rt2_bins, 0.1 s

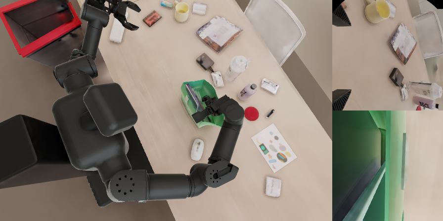R 505 -36 120, 10 23 -97, -10 97 22, 71. L 381 549 218, 72 -39 -58, -50 -87 -3, 108. Camera 160 -222 1215, 11 23 -97, 90 -44 0

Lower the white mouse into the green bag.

0 128 128 128 128 128 128 84 128 128 128 128 128 128 0
